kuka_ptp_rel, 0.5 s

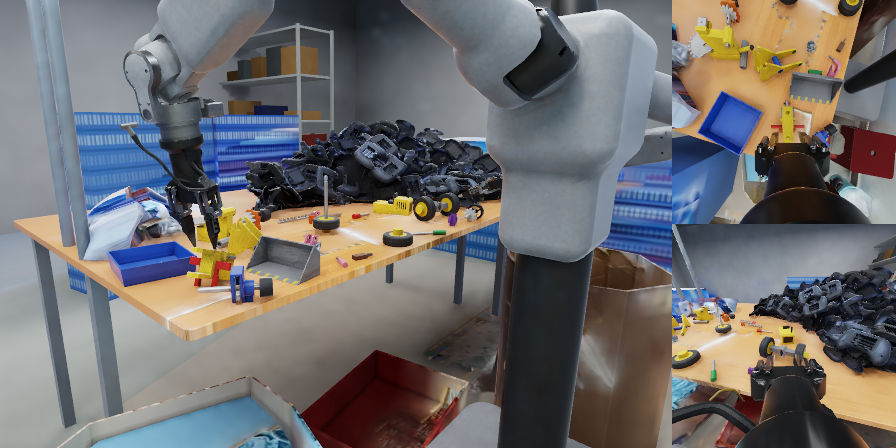R joints -129 53 71 131 47 -10 -14, 354 -353 84, 89 23 -40, 25 -97 0, 49. L joints 94 31 -36 -85 -48 9 62, 434 470 86, 4 -17 -98, -95 -30 1, 45. Camera -249 853 295, 67 -71 -23, -73 -68 0

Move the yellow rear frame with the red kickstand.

R: GRIP(48.0)
L: PTP_REL {A1 2.28, A2 -0.09, A3 -0.64, A4 -0.20, A5 -0.18, A6 -0.06, A7 -1.92}
L: GRIP(44.4)
